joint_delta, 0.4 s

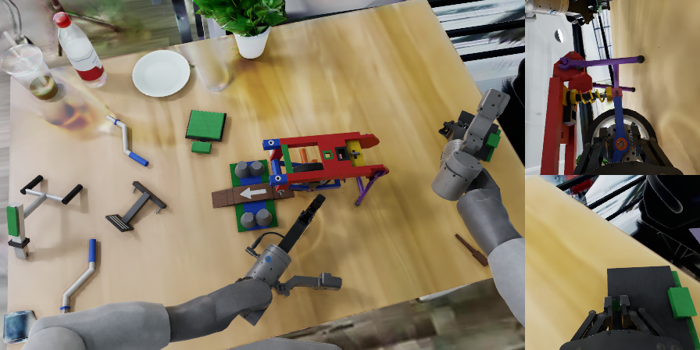R joints 46 29 -62 -48 79 3 -36, 677 -388 64, 79 -35 -51, -41 -91 0, 10. L joints -26 19 86 -73 41 35 30, 455 -63 55, 86 -51 -6, -1 10 -99, 29. Camera 123 25 878, 43 4 -90, 10 -100 0

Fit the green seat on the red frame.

R509542514418515533459490 L500500500500500500500501
